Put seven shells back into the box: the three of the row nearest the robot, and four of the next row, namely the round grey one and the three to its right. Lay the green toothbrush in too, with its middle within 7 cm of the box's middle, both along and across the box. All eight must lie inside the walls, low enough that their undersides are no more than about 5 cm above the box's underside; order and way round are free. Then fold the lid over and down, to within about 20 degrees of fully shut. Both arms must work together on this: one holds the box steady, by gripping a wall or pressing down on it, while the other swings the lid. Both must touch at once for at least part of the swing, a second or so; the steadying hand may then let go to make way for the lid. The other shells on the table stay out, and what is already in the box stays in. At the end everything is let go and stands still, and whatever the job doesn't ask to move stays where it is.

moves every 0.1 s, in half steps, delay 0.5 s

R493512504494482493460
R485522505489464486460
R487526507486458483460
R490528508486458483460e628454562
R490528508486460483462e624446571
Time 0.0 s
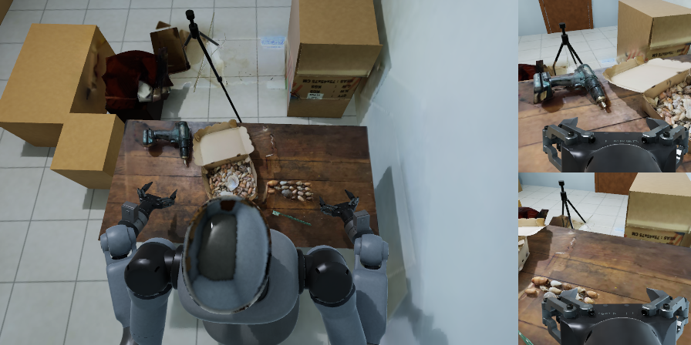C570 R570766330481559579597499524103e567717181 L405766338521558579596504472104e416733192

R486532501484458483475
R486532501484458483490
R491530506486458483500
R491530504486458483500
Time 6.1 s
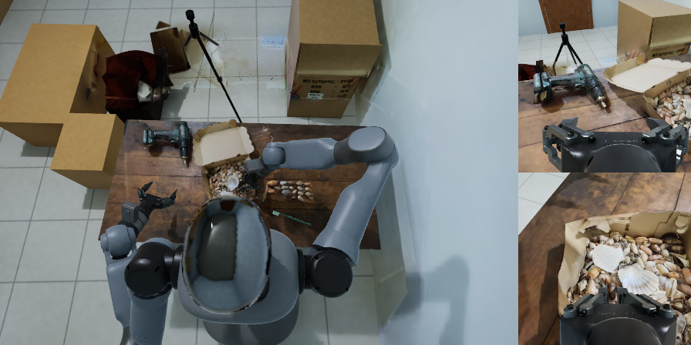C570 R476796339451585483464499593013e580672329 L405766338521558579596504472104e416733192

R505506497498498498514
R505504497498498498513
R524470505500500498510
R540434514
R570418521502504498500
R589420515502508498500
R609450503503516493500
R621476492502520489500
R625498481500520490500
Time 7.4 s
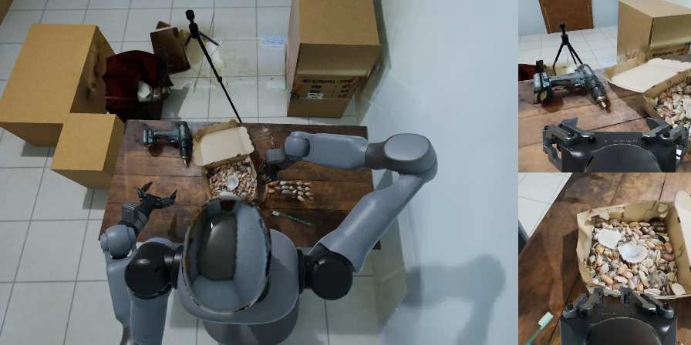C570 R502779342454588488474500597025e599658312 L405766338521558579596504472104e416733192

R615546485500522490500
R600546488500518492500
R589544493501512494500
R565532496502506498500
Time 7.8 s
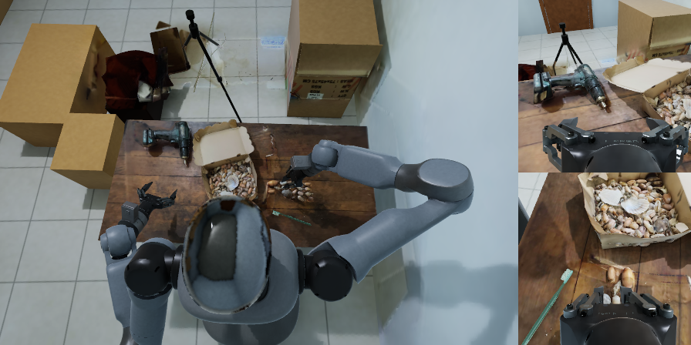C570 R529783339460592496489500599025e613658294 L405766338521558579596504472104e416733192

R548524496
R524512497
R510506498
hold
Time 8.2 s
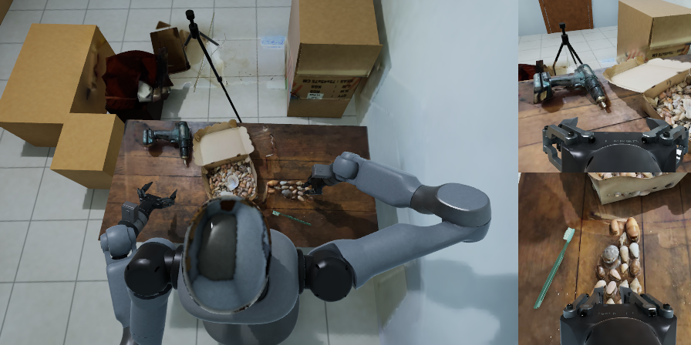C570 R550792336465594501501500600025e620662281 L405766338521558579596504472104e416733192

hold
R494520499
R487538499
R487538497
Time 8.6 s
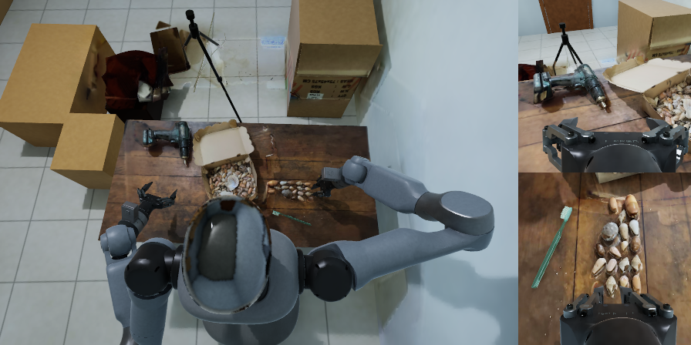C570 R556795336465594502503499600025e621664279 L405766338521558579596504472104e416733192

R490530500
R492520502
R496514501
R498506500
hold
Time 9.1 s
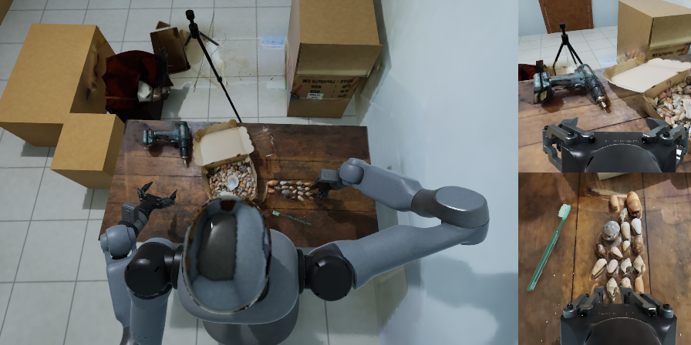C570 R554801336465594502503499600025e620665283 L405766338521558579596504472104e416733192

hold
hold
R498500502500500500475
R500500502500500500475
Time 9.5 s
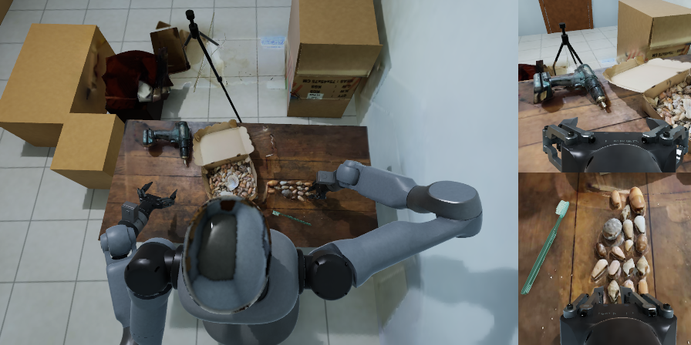C570 R553804336465594501503499600025e619666286 L405766338521558579596504472104e416733192

R500500502500500500486
R500500500500500500487
R500500500500500500487
R500500500500500500487
R498458500
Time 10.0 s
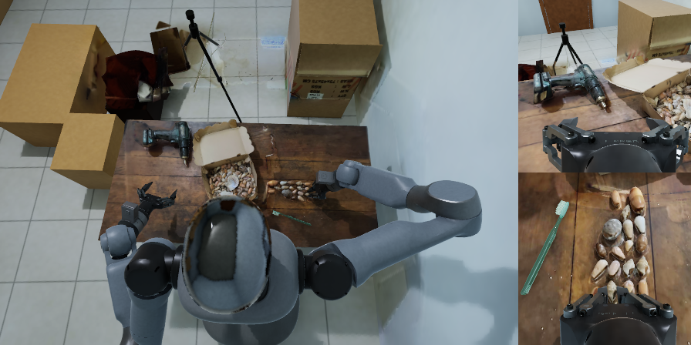C570 R553804336465594501503499600015e619665286 L405766338521558579596504472104e416733192

R494416499
R466392505501492504490
R444386504499486506490
R410410508500480508490
R385440507500476510490
R373474499498474511490
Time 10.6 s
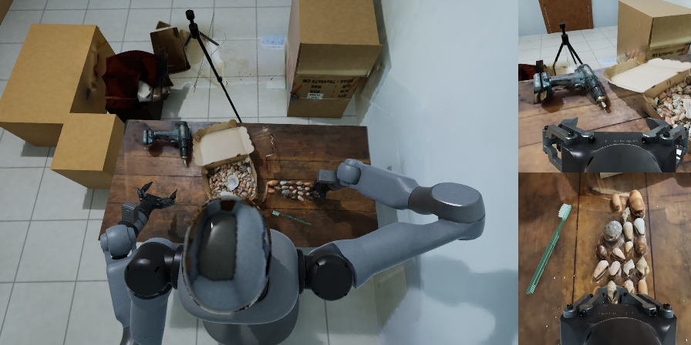C570 R553796336466594501503500600015e619663283 L405766338521558579596504472104e416733192

R371496500498476511490
R371506500498476511490
R371506502498476511490
R373512501498476509490
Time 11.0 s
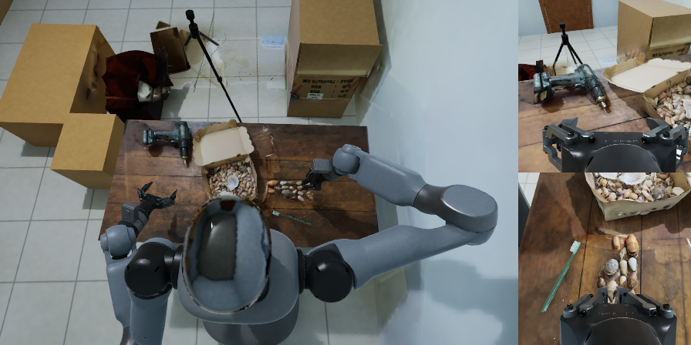C570 R535778337460592495490501599015e617658286 L405766338521558579596504472104e416733192

R373520501498476509490
R389544496499484506490e427554577
R406566490499492504490e434568564
R436574481
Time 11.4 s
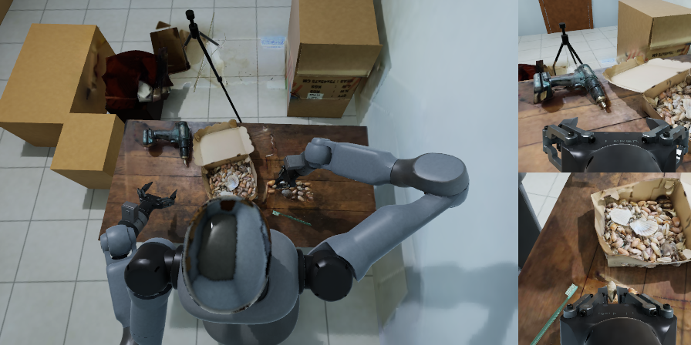C570 R507777337455588487472500596014e604658306 L405766338521558579596504472104e416733192

R456568485
R474552491
R482538492
R494520499
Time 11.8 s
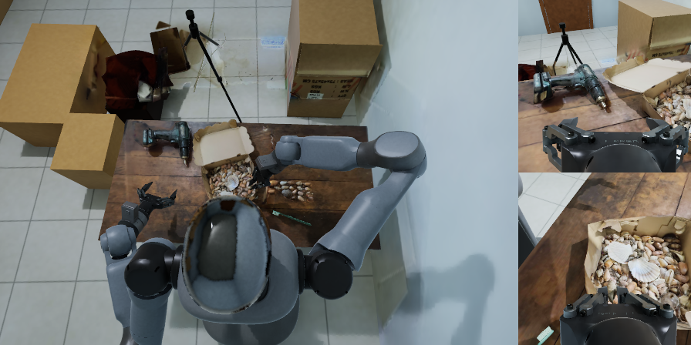C570 R486783336453586481461499592014e590663321 L405766338521558579596504472104e416733192

R500508500
hold
hold
hold
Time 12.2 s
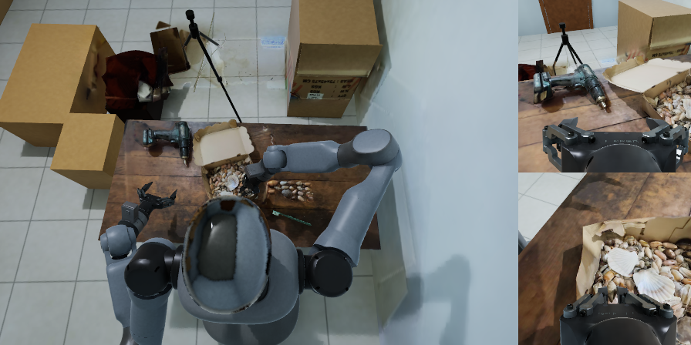C570 R476796333452585479460500592014e582673328 L405766338521558579596504472104e416733192

hold
R502498500500500500514
R502496498500500500512
R518466506500500500509
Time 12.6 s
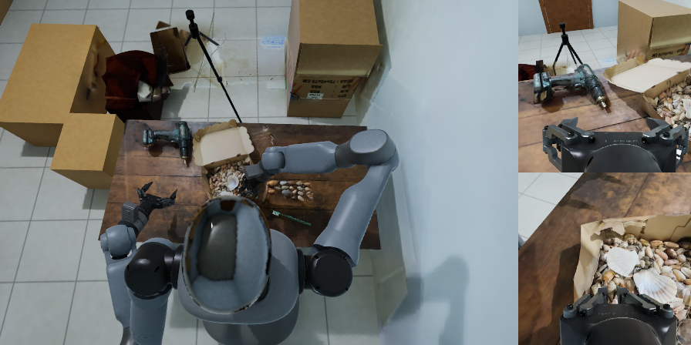C570 R476797333452585480460500592014e581674329 L405766338521558579596504472104e416733192

R536434517
R560418522502510498500
R575418514502516498500
R594444500501532494500
R606470489500544490500
R609492474498546490500
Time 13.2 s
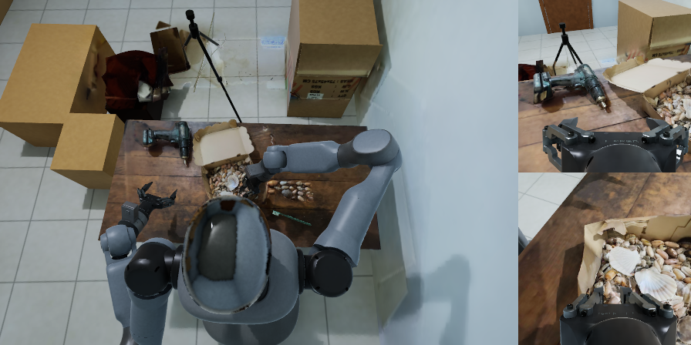C570 R480791334453586479460500592025e586670325 L405766338521558579596504472104e416733192

R605502475498548492500
R605516473498548490500
R603526475498548490500
R599536476498548492500
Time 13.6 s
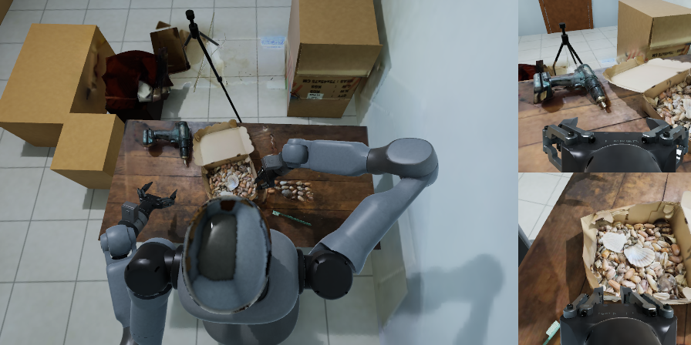C570 R500780337454589491482501598025e602662310 L405766338521558579596504472104e416733192

R598544479500548492500
R583544478499534494500e520512434
R569540479497520497500e511502455
R552528495500510498500
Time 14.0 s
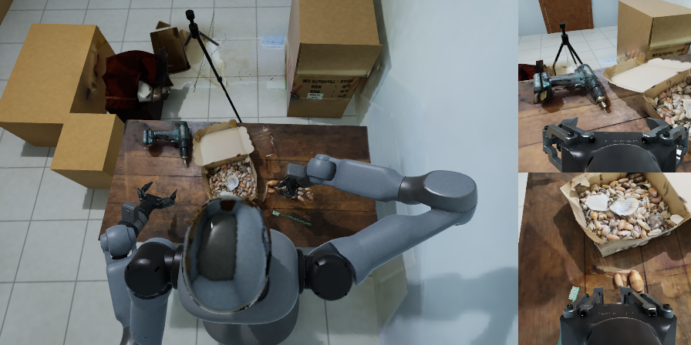C570 R524784333461592507519501598025e617664288 L405766338521558579596504472104e416733192

R538522498
R518508500
R506502501
R498498502
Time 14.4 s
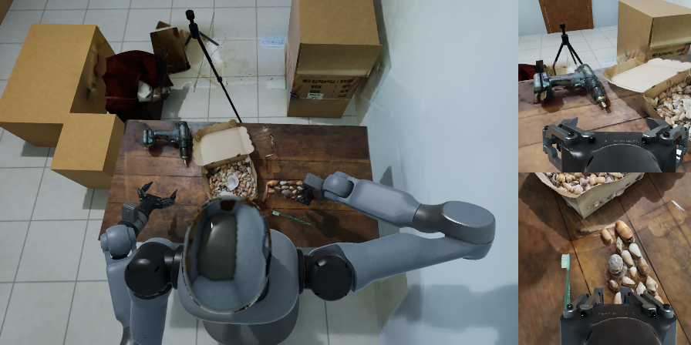C570 R542793329469594515543500590025e623668272 L405766338521558579596504472104e416733192

hold
hold
hold
R492516508500506500500
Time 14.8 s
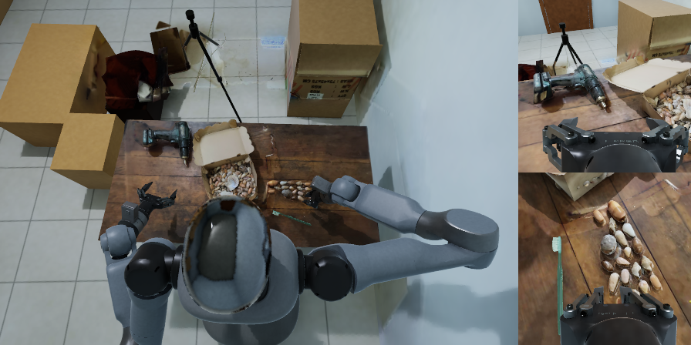C570 R547796329469594515544500590025e624668270 L405766338521558579596504472104e416733192

R485536516500510500500
R487538507
R492532502
R494522501e488494537
R497514503e488490531
R500506502
hold
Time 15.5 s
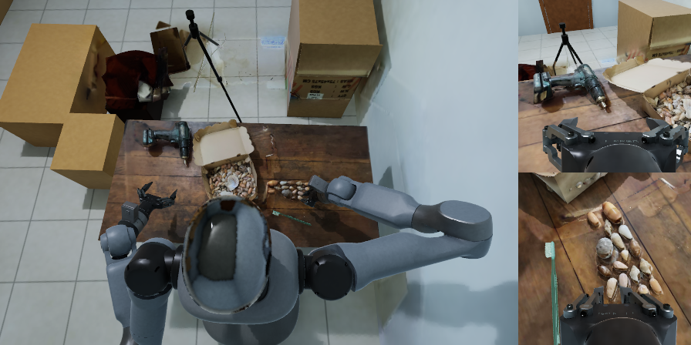C570 R545801331470594517548499588025e622668276 L405766338521558579596504472104e416733192

hold
hold
R500500500500500500475
R500500500500500500475
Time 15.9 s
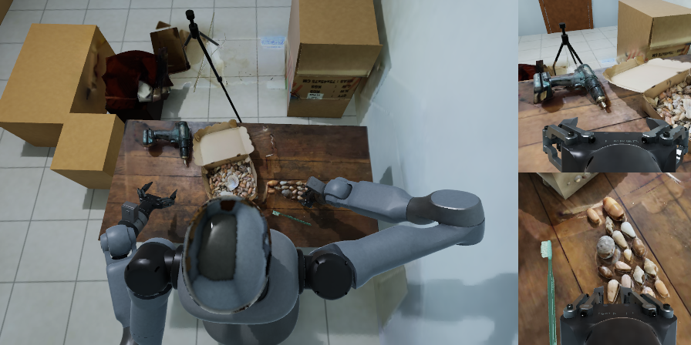C570 R544804331470594517548500588025e620668282 L405766338521558579596504472104e416733192

R500500500500500500486
R500500500500500500486
R500500500500500500486
R498462500
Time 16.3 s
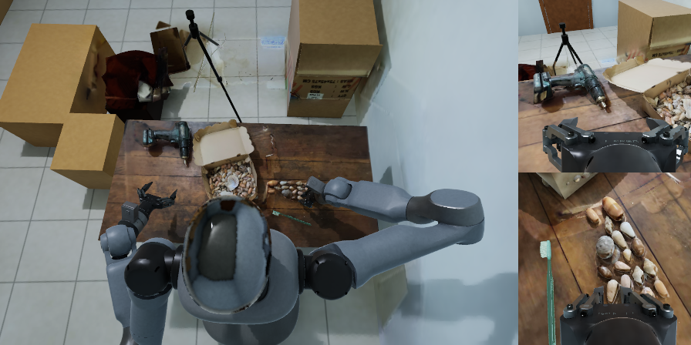C570 R544804331470594517548500588016e620668282 L405766338521558579596504472104e416733192

R494424501
R470398511503488505490
R452390513504478507490
R426410525504468509490e478442542
R401432532505460511490e456430596
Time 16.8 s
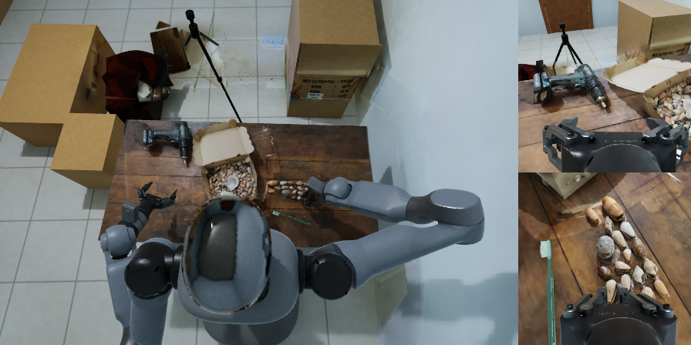C570 R545802331471594516548500588016e621667280 L405766338521558579596504472104e416733192

R396468531502458508490
R389490535502460510490
R386504533500460510490
R386506533500460510490
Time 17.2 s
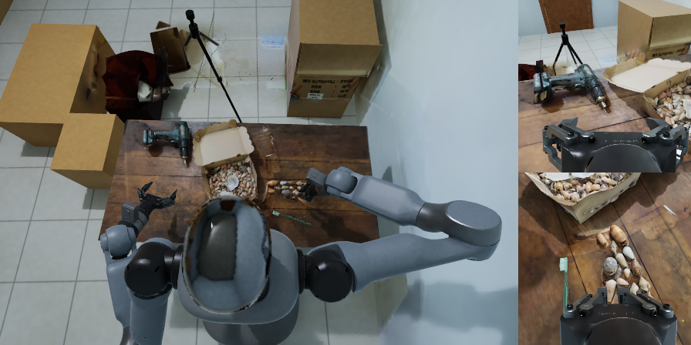C570 R537784333465593513538501592016e621662275 L405766338521558579596504472104e416733192

R386518533502458510490
R388528531502458510490
R406550519501474506490
R421564513500490502490
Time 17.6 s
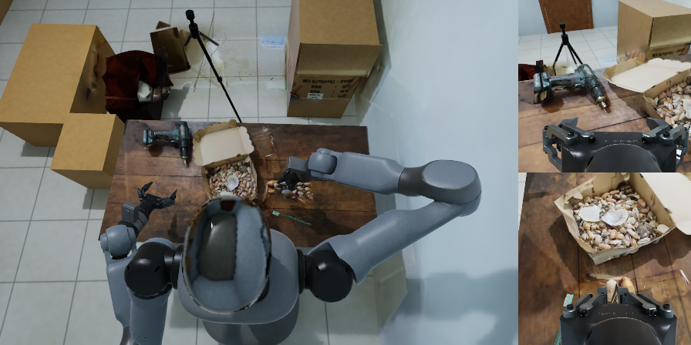C570 R510777340454589501505501600016e606653301 L405766338521558579596504472104e416733192

R444566496
R456560495e467558528
R472546494e483548516
R480534494
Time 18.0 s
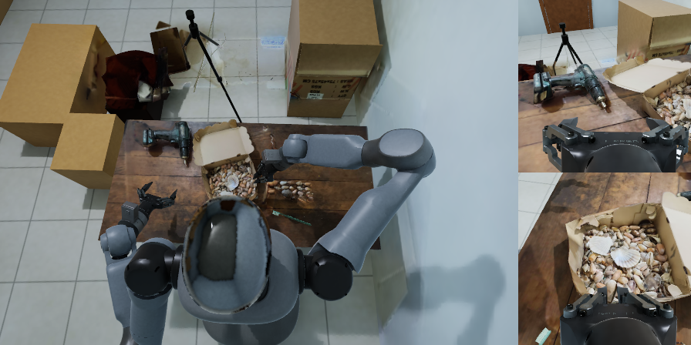C570 R487782345450586490478499598016e589658321 L405766338521558579596504472104e416733192

R490516500
R496506499
hold
hold
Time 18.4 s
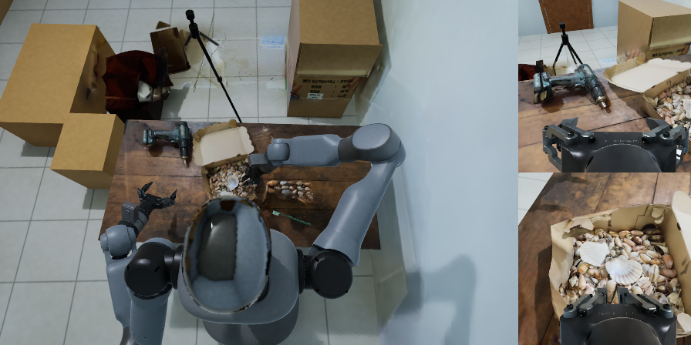C570 R478794344450586488476500597016e580667329 L405766338521558579596504472104e416733192

R500498498500500500514
R500496498500500500509
R521462504500500500506
R545426511
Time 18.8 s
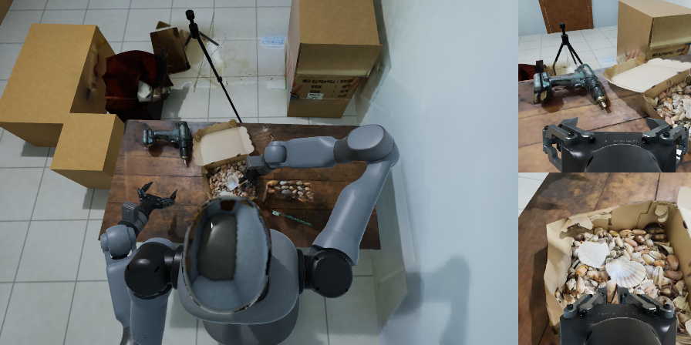C570 R476796344450586488477500597016e579669330 L405766338521558579596504472104e416733192

R581416513502510498500
R602426500501518494500
R619458482500526490500
R625482473499530488500
R629510463497532488500
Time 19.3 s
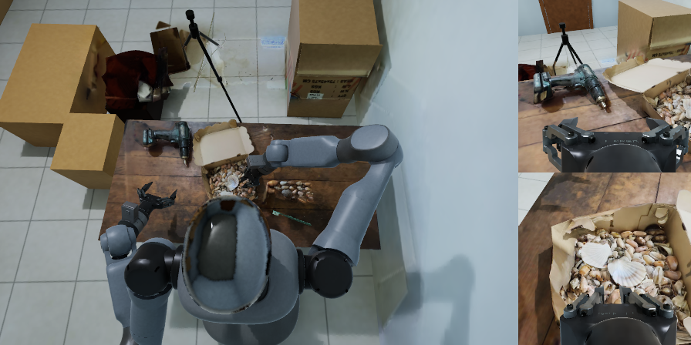C570 R479791344450585488476500597024e582666327 L405766338521558579596504472104e416733192

R625522471499534488500e580516398
R622538469497534488500e569526403
R616546470498534490500
R605552475498526490500
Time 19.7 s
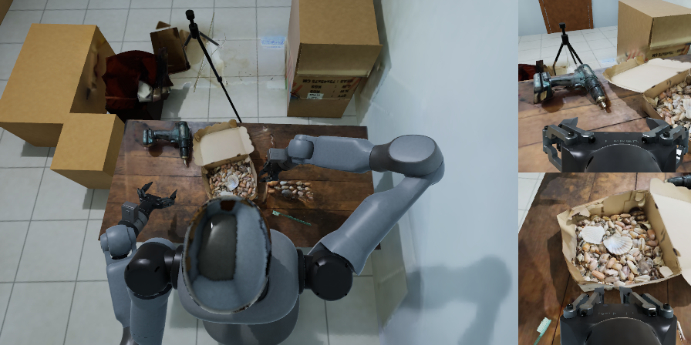C570 R506779344455589497495500600024e601656309 L405766338521558579596504472104e416733192

R589550478498518492500
R567538487501510496500
R547528490
R521512495
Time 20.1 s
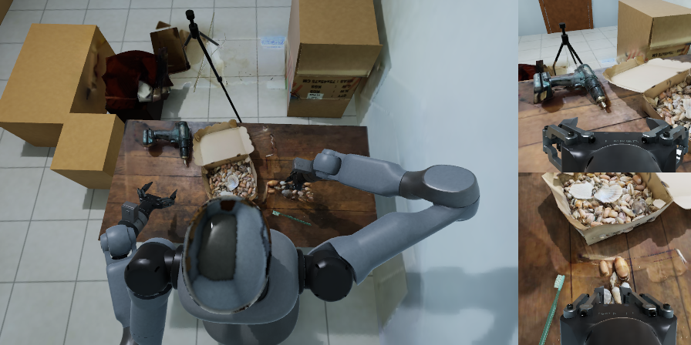C570 R532787340463593508520500598024e615658291 L405766338521558579596504472104e416733192

R508504498
hold
hold
R494520499
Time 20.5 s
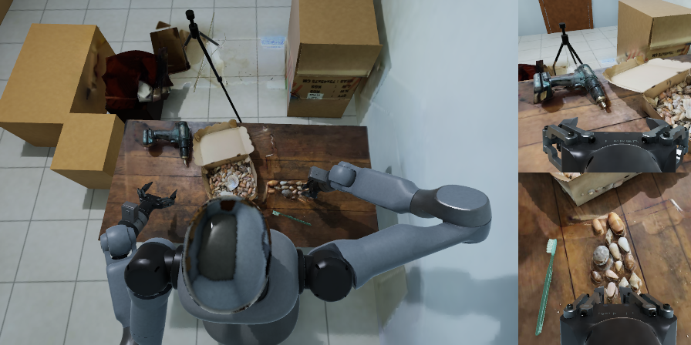C570 R547795337467594511528499596024e620662282 L405766338521558579596504472104e416733192

R486538501
R485540499
R490532500
R494520501
R496514501
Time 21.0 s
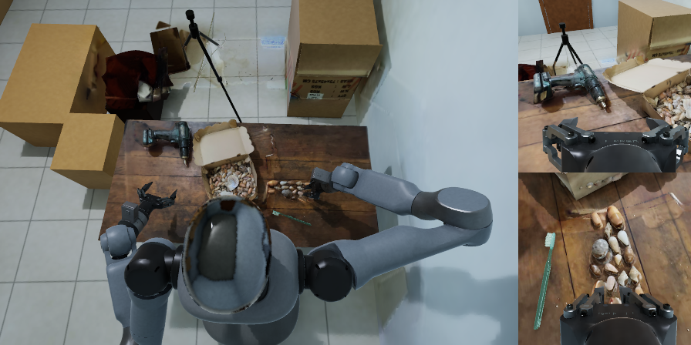C570 R547797337467594511528499596024e619663282 L405766338521558579596504472104e416733192

R496506501
hold
hold
hold
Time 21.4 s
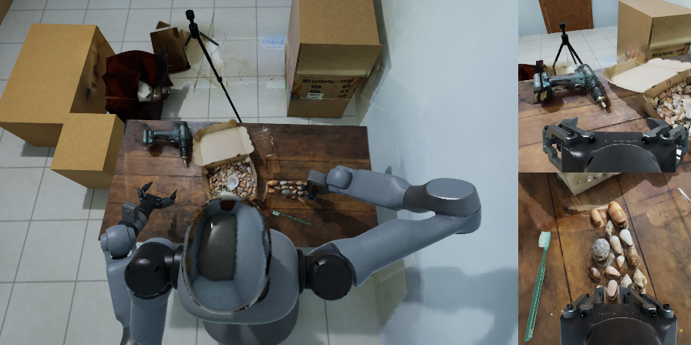C570 R545803337467594510528499596024e617665288 L405766338521558579596504472104e416733192

R498500500500500500477
R500500500498500500477
R500500500498500500487
R500500500500500500488
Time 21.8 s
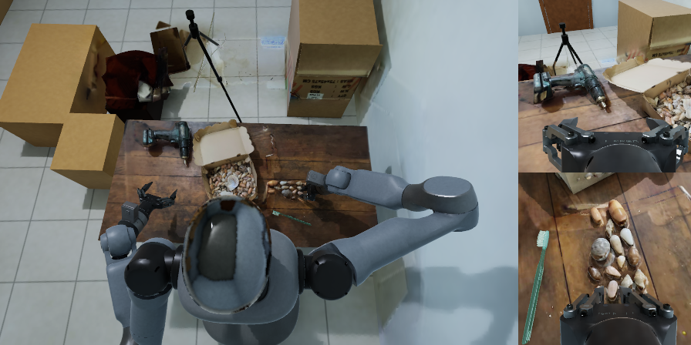C570 R545804337467594510528499596024e617665289 L405766338521558579596504472104e416733192

R500500500500500500488
R498462500
R496424501
R472396510503492505490
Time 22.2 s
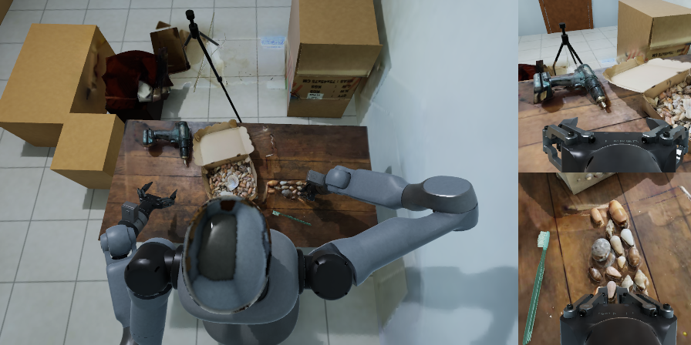C570 R544804337467594510528500596014e617665289 L405766338521558579596504472104e416733192

R454390512502484508490
R425410523502478508490
R401434532504472509490
R388466531503468512490
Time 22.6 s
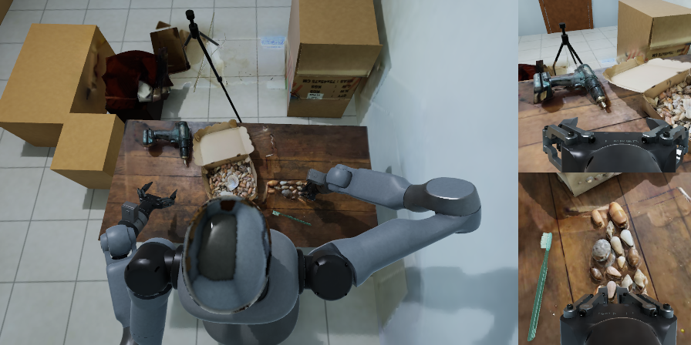C570 R545799337468594509528500596014e617663288 L405766338521558579596504472104e416733192

R386492533500470510490
R386504533498472509490
R385506534500472510490
R386518533500472510490
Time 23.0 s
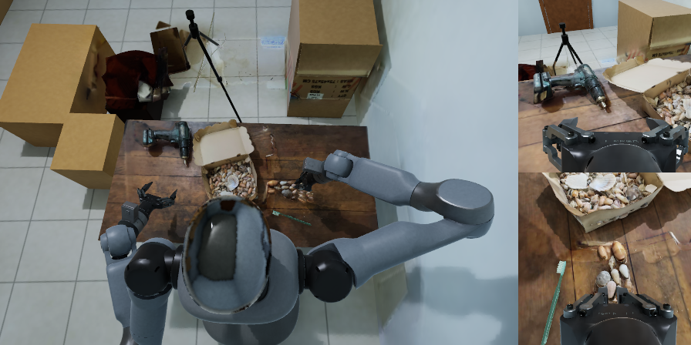C570 R529778341460592505513500599014e614656289 L405766338521558579596504472104e416733192

R387530527500472510490
R404550519501482506490
R422568509500492502490
R444568498
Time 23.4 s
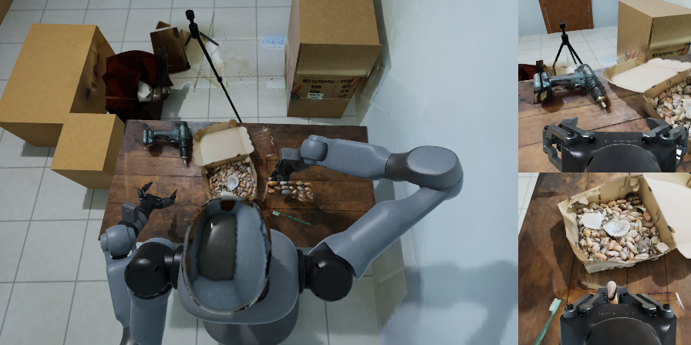C570 R504777347453588495491500600014e600656310 L405766338521558579596504472104e416733192

R460562494
R475546497
R481534496e488534509
R490516500e498520502
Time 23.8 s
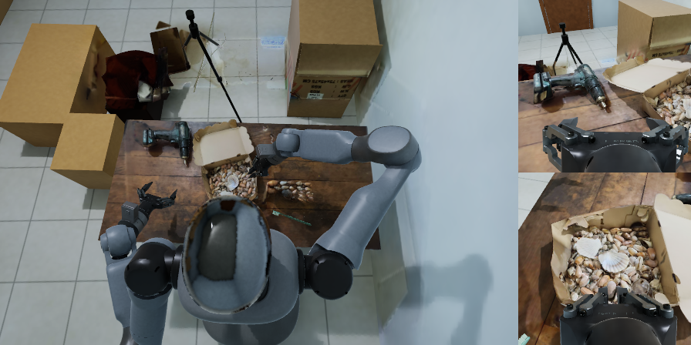C570 R483786350450586489477499597014e585663325 L405766338521558579596504472104e416733192

R498506500
hold
hold
R500498502500500500514
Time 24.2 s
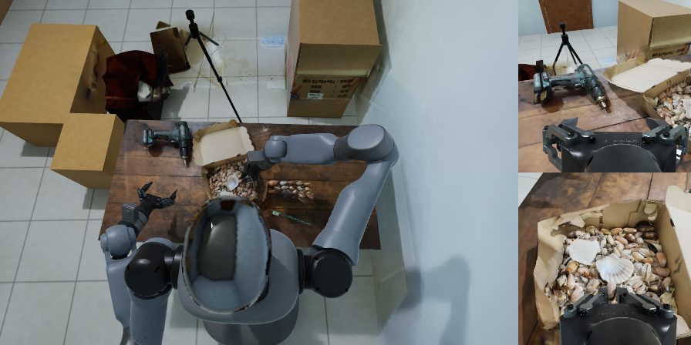C570 R477796349450586488476500597014e578670330 L405766338521558579596504472104e416733192

R500496502500500500512
R522462505500500500510
R543430511
R572416509502500498500
R591420494503498493500
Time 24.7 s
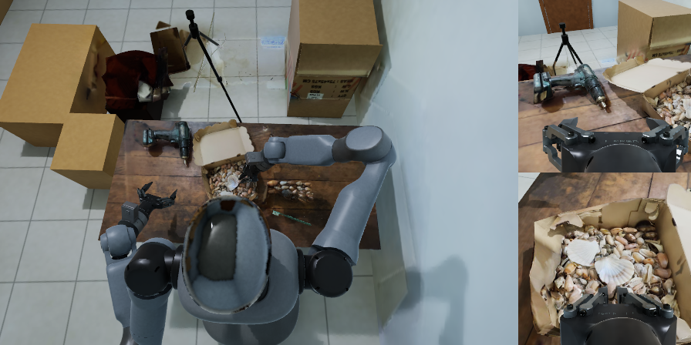C570 R476797349450586488477500597015e579671330 L405766338521558579596504472104e416733192

R609452476504498489500
R614478461504498489500
R619508447501496487500
R616522450501496487500
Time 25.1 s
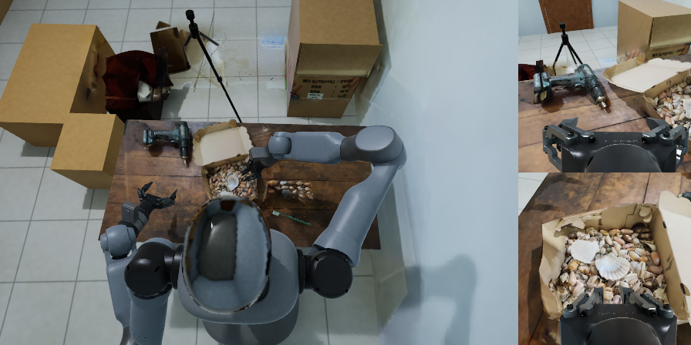C570 R484786351450586488476500597025e586664324 L405766338521558579596504472104e416733192

R612540451501498487500e556510439
R607550454502498489500e553520441
R591552456500498492500
R577550460499500494500
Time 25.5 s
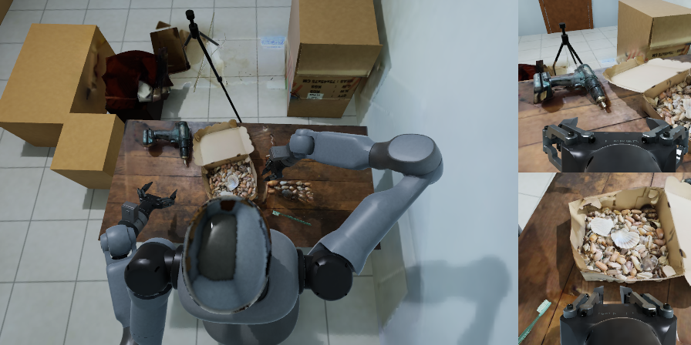C570 R508780345458590490474498597025e599656312 L405766338521558579596504472104e416733192

R554536474
R539528481
R521514493
R509506496
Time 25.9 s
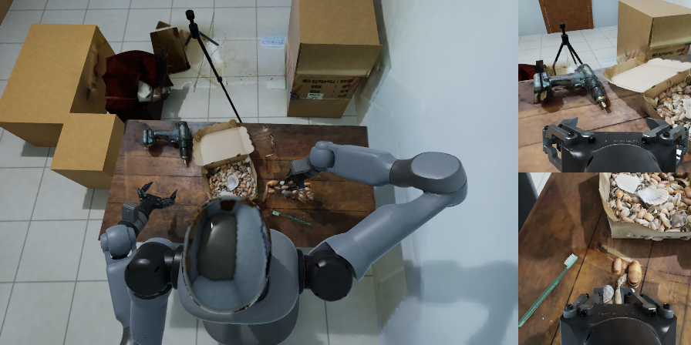C570 R530790336466593491472499596025e609657301 L405766338521558579596504472104e416733192

hold
hold
R495520495
R488538492
